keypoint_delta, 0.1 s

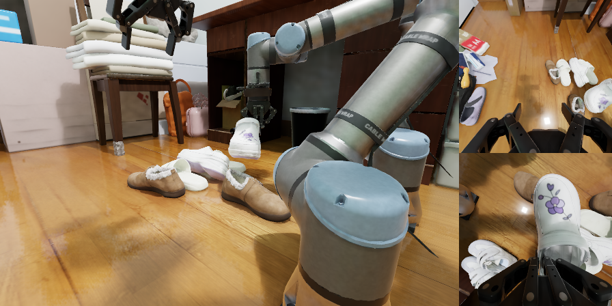R 106 141 822, 3 100 1, -99 3 16, 9. L -156 -75 473, -35 88 31, 68 1 73, 88. Camera 339, 0 26 97, 100 0 0

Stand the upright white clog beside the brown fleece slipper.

R527511471493499513511500494
